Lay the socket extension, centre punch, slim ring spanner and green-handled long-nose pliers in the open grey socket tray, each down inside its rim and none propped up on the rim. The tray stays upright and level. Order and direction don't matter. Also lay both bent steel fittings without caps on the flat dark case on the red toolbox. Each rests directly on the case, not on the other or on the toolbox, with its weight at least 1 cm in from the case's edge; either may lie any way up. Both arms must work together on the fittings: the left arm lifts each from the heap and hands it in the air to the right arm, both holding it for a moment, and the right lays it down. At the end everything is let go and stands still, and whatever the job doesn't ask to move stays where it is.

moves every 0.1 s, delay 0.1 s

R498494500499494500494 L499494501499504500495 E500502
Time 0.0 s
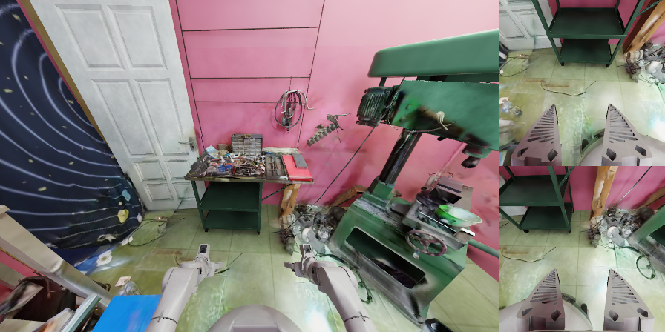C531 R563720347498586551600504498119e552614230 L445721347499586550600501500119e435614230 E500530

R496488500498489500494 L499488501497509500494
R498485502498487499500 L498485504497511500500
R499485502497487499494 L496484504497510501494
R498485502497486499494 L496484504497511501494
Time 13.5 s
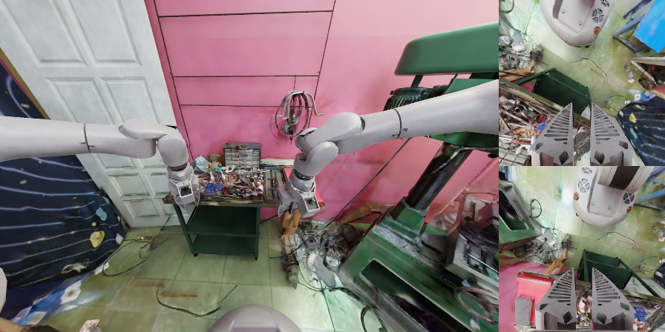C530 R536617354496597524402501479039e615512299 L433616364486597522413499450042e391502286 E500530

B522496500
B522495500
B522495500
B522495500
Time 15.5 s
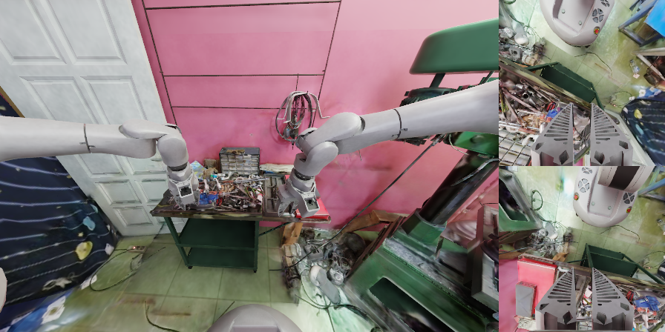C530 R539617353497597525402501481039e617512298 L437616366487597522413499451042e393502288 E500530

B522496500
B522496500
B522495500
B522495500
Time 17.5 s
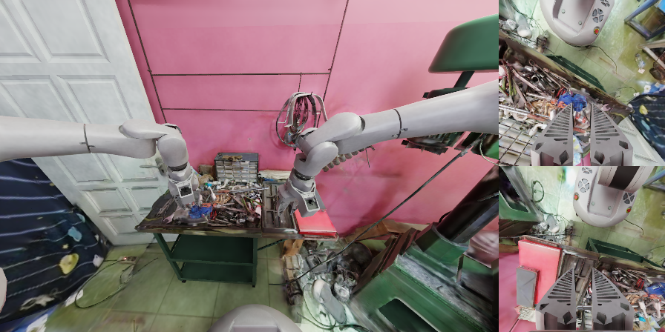C530 R539617355496597524402501480039e618513300 L437616366487597522413499451042e394503288 E500530

B523496500
B523496500
B523496500
B522495500
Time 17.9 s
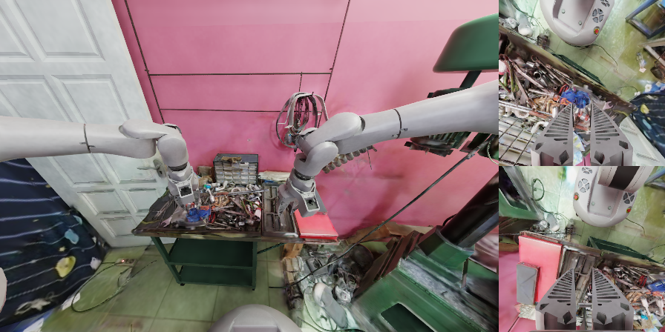C530 R539616357497597525402501481039e617511301 L437615369487597522413499451042e393501292 E500530

B522495500
B522495500
B522495500
B522496500
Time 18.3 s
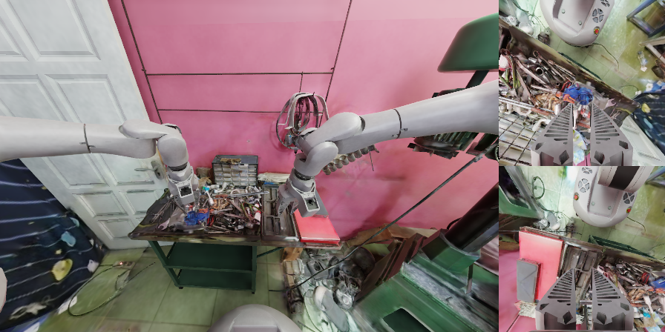C530 R536617354496597524402501480039e615512299 L434616365487597522413499450042e391502286 E500530

B522496500
B522496500
B522495500
B522495500
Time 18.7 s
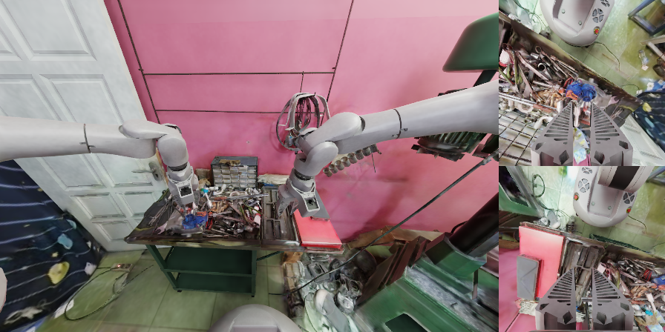C530 R534618353496597524402501479039e613514299 L431617364486597522413499450042e389504285 E500530

B522495500
B522495500
B522496500
B522496500
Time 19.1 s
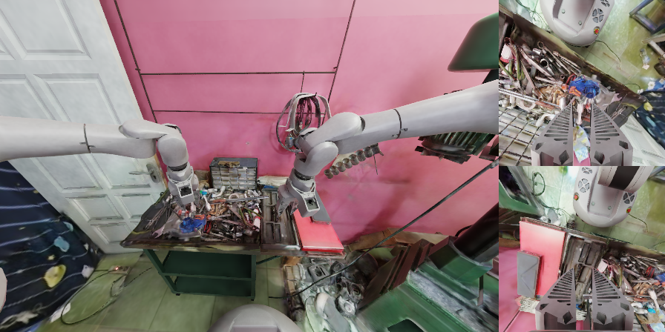C530 R535617353496597524402501480039e614512298 L432616364486597522413499450042e390502285 E500530

B522496500
B522495500
B522495500
B522495500
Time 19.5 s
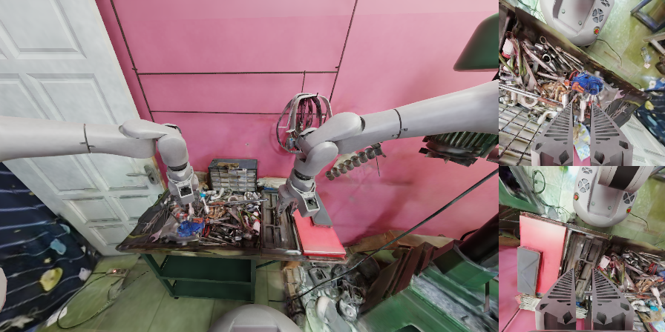C530 R533622354496597524402501480039e612517300 L431621365487597522413499450042e388507287 E500530

B522495500
B522496500
B522496500
B522496500
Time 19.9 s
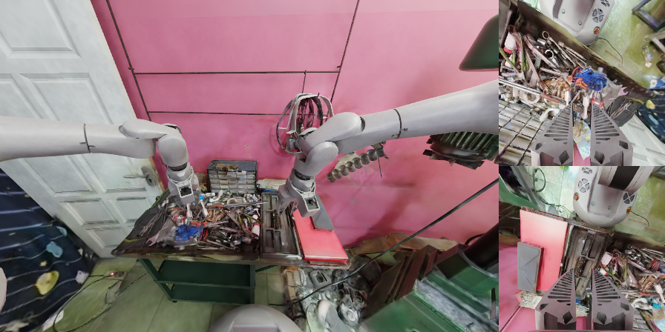C530 R535621354496597524402501480039e614517299 L433620365487597522413499450042e390507287 E500530

B522495500
B518496500
B513497500
B508497500
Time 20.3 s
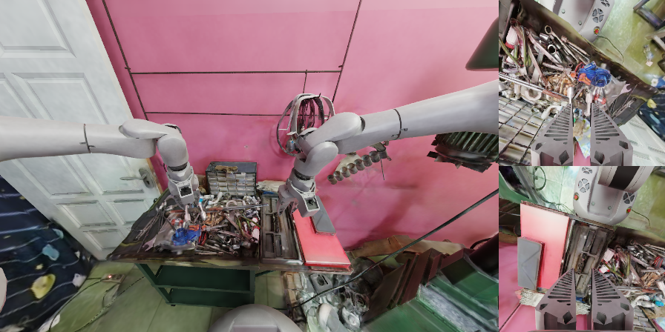C530 R536616353496597524402501480039e615512298 L433615364487597522413499450042e391502286 E500530

hold
hold
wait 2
R496501503501498500500e498500502
R486503512502493501500e493501508
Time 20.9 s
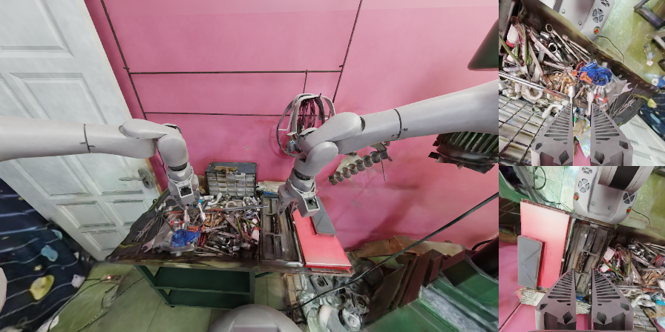C530 R538617348496597525402501480039e616513294 L436616359487597522413499450042e393503281 E500530

R472507520504485502500e485504515
R461512522504478502500e479507521
R456518517502473501500e472510525
R456524509500471499500e467514527
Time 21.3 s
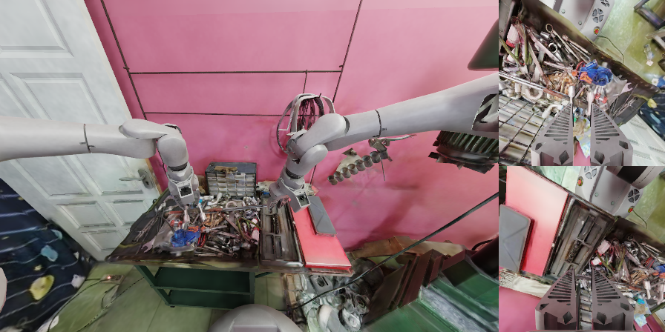C530 R526619357487595529410501457039e610514300 L436616359487597522413499450042e393503281 E500530

R461530499498471497500e464517526
R469533491495473495500e464520523
R478532487494476494500e465520520
R486529485494481494500e469519515
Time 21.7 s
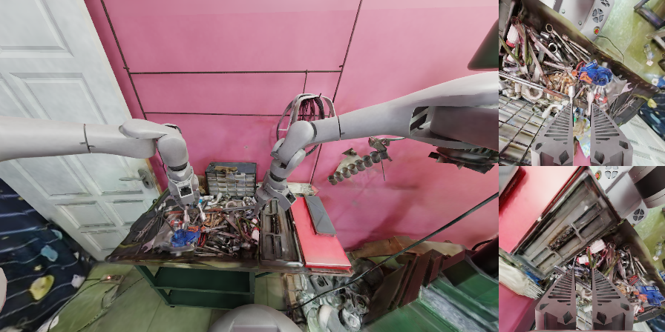C530 R512629359481596521433503426039e598520309 L436616359487597522413499450042e393503281 E500530

R492523485494487495500e476516510
R496515489496493496500e484511506
R498507494498497498500e492505503
R498502497
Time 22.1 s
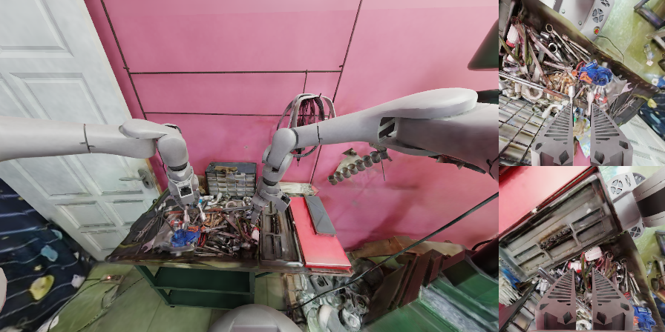C530 R509636355484598512445502416039e589525313 L436616359487597522413499450042e393503281 E500530

R499501499
hold
hold
R498505500500499500491
R498509502500499500491
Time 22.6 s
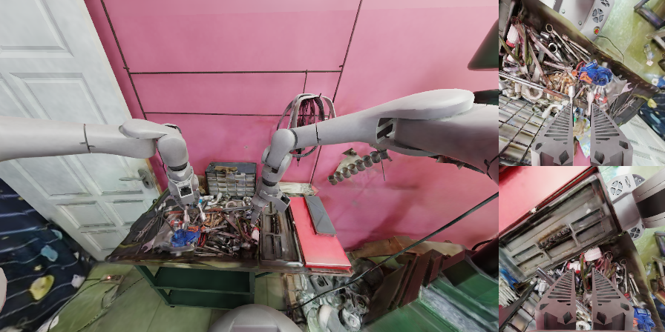C530 R509637355484598512446502416037e589526313 L436616359487597522413499450042e393503281 E500530

R497512502
R497512502
R498513501500499500500
R498513500
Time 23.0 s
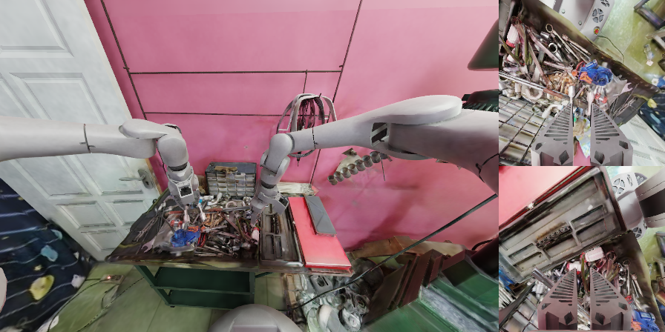C530 R508640356484598512447502415030e587528314 L436616359487597522413499450042e393503281 E500530

R498513500
R498513500
R499511500
R499509500
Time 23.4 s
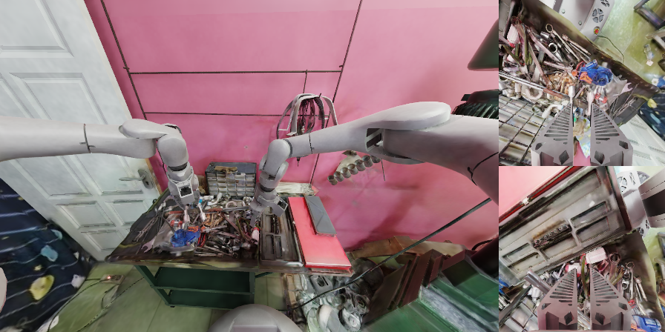C530 R507645356484598512447502415030e586531314 L436616359487597522413499450042e393503281 E500530

R499508500
R499507500
R499505500
R500503499
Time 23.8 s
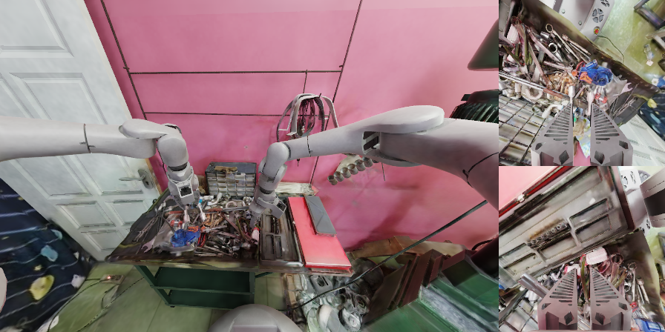C530 R506647356484598512447502415030e585532314 L436616359487597522413499450042e393503281 E500530

R500502499500500500470
R501501499500500500470
R501501500500500500489
R501501500500500500491
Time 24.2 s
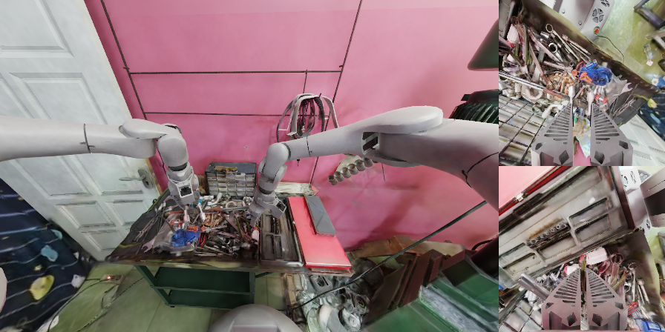C530 R506647356484598512447502415010e585532314 L436616359487597522413499450042e393503281 E500530

R501501500500500500491
R501501500500500500491
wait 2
R501495499
R502489499
R501483499
R500481501
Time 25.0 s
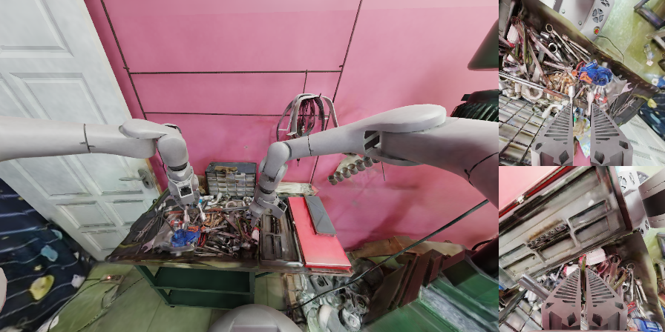C530 R507646355484598511448501415010e586531314 L436616359487597522413499450042e393503281 E500530

R499480501
R500481501
R499482501
R499482500
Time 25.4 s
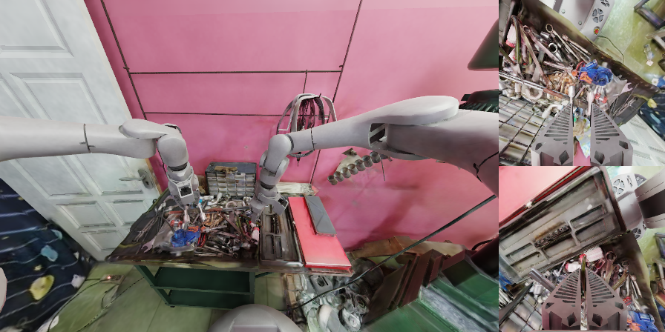C530 R507640355484598511448501415010e587528314 L436616359487597522413499450042e393503281 E500530

R500482499
R500481499
R500481499
R500480499
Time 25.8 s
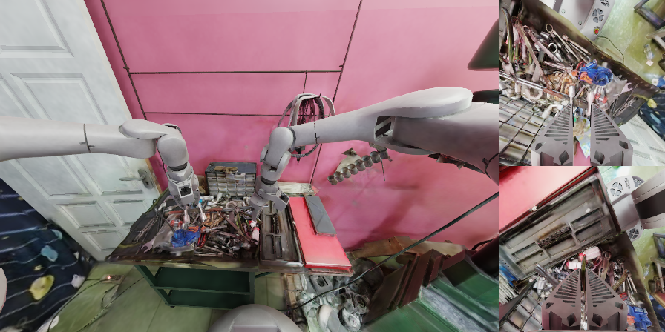C530 R508634354484598511447501415010e588524313 L436616359487597522413499450042e393503281 E500530

R500481499e500482498
R500482500e500482498
R498488501
R497493500
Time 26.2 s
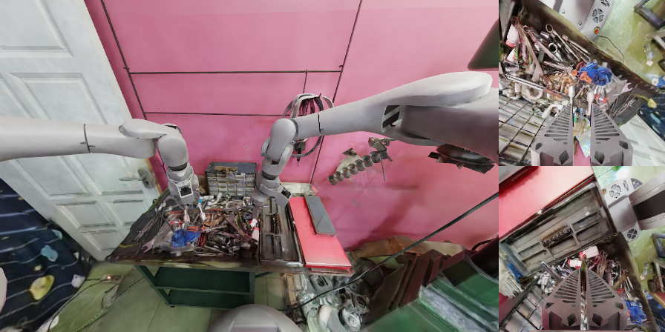C530 R508629354485598512447502415010e589519313 L436616359487597522413499450042e393503281 E500530

R498497499
R498497499
R498498500
R498498500
R498498500
R499498500
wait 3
R512500508499506499491e502500499
R543502528498519496491e509502497
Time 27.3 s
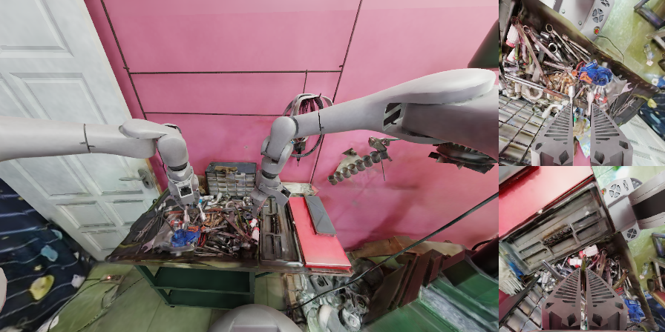C530 R508628354484598511446501416010e589519312 L436616359487597522413499450042e393503281 E500530

R583505547497533493491e518503493
R605504549497539492491e524504491
R602500538497536493491e523504490
R572498522498525495491e515503493
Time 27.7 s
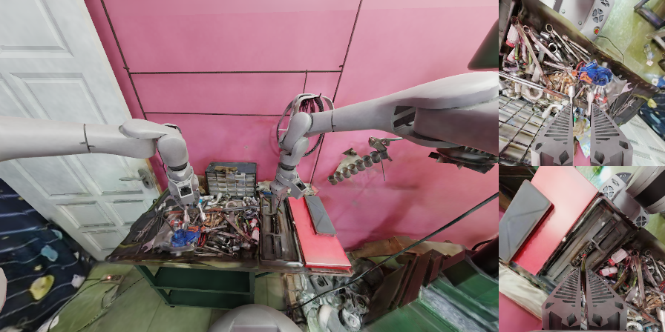C530 R538629369497599510416503446010e594520310 L436616359487597522413499450042e393503281 E500530

R534498509499511498491e507501497
R509499502
R503500499
R503501499
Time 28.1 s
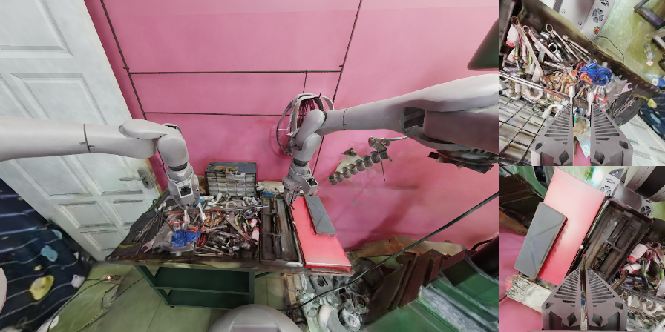C530 R551629373501600509409504460010e598520309 L436616359487597522413499450042e393503281 E500530

R503501499
R503501499
R502501499
hold
hold
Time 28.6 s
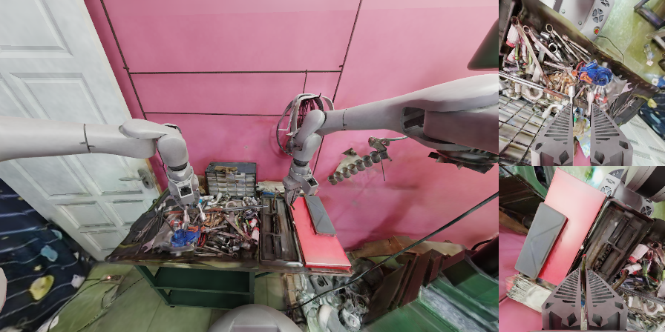C530 R551629373501600509409505460010e598521309 L436616359487597522413499450042e393503281 E500530

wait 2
R501506501
R501511502
R499515502
R497516503
R497516503
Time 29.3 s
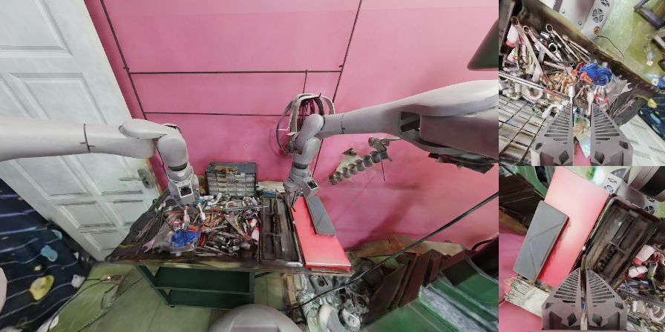C530 R553633373502600509409505459010e598523309 L436616359487597522413499450042e393503281 E500530

R496515503e494503503
R496513503e493501503
R495511505
R492511505
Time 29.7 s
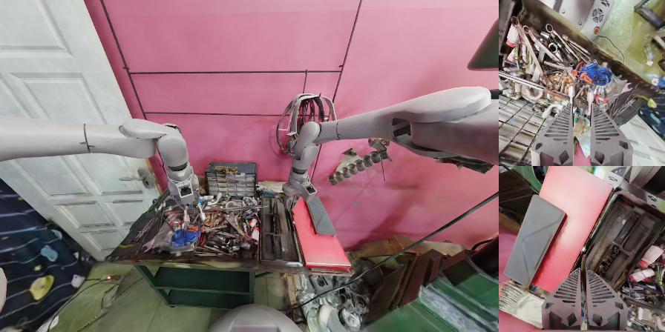C530 R552639374501600509409505459010e596525310 L436616359487597522413499450042e393503281 E500530

R492515502
R492515501
R492515501
R492515501
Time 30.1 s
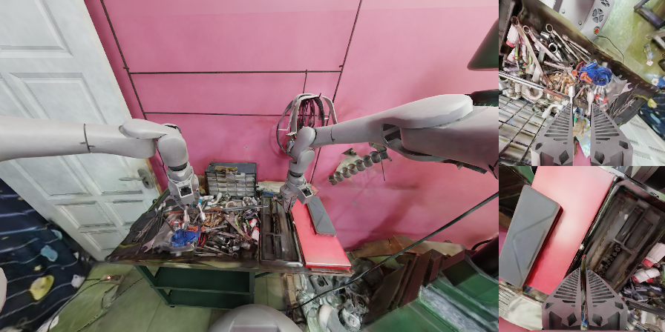C530 R550644375502600509409505459010e594527311 L436616359487597522413499450042e393503281 E500530

R493513501
R494513501
R494514501
R495514500
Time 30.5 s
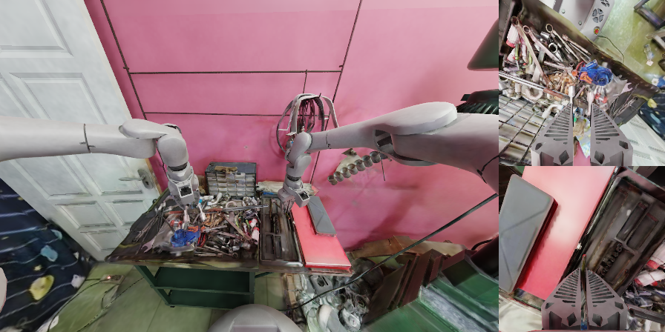C530 R548649376502600509409505459010e592531312 L436616359487597522413499450042e393503281 E500530

R497514500
R498513500
R498512500
R498508500
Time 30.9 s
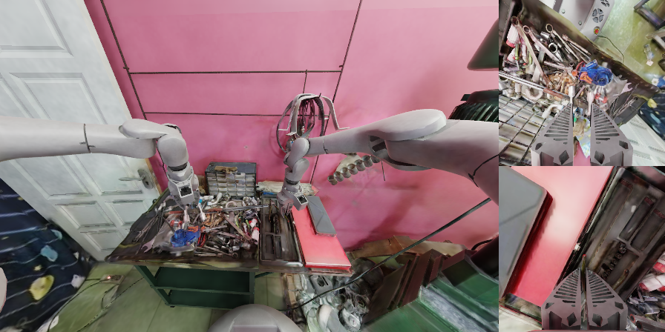C530 R548654376501600509409505459010e591533312 L436616359487597522413499450042e393503281 E500530

R498504500
R498501500500500500514
R499500500500500500511
R499500500500500500510
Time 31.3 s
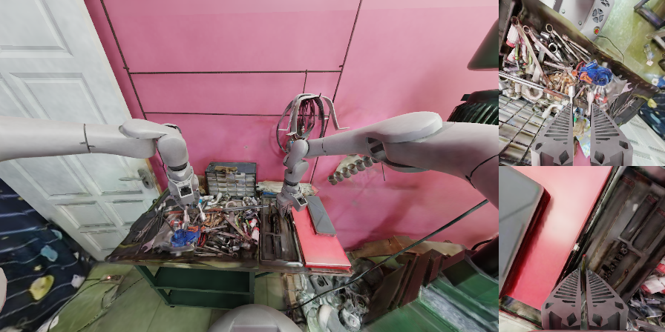C530 R548655376502600509409505459014e590534312 L436616359487597522413499450042e393503281 E500530

hold
hold
hold
R499495499
R499489499
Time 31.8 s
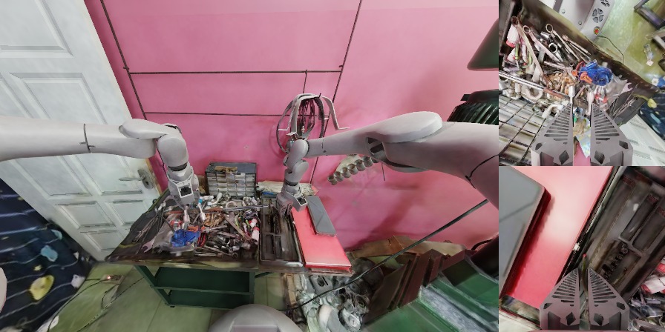C530 R548655376502600509409505459019e590534312 L436616359487597522413499450042e393503281 E500530

R499484500
R500487501
R501487499500500500521
R501485496500500500521
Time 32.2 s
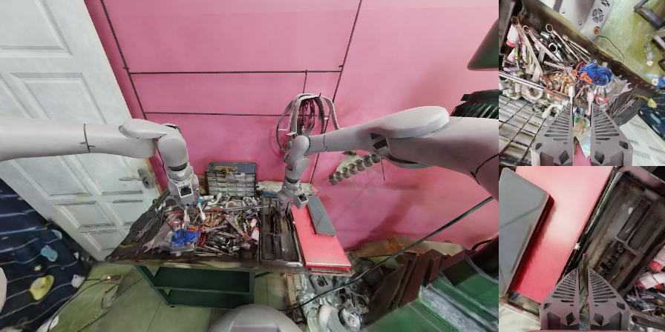C530 R548651375502600509409505459024e591532312 L436616359487597522413499450042e393503281 E500530

R502484496500501500511
R503484496
R504484496
R504484495
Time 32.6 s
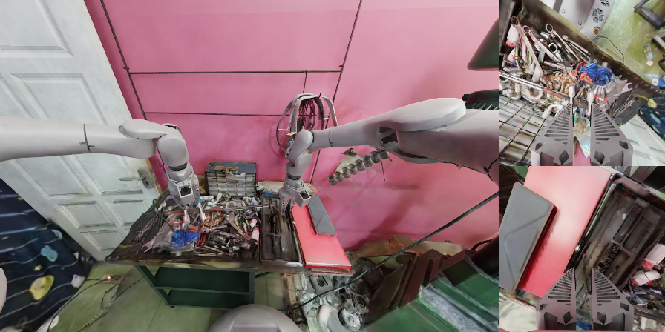C530 R549645374502600508409505460039e594528311 L436616359487597522413499450042e393503281 E500530

R504484495
R503488496
R502494499
R501498499
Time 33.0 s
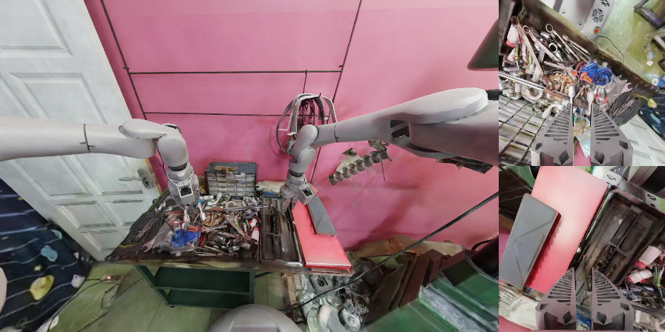C530 R550641372502600509409505460039e596525310 L436616359487597522413499450042e393503281 E500530

hold
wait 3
L489516504501502500500e497507498
L468546506501506500500e492518495
L461557498499507500500e491521494
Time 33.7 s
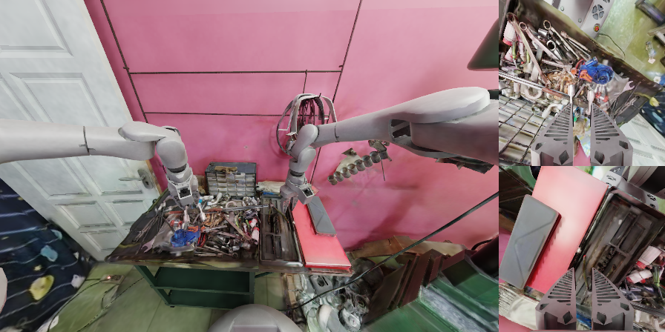C530 R550640372502600509408505460039e596525310 L433620361487596524412500453042e392504281 E500530

L477534493498503500500e494512496
L493509496
hold
hold
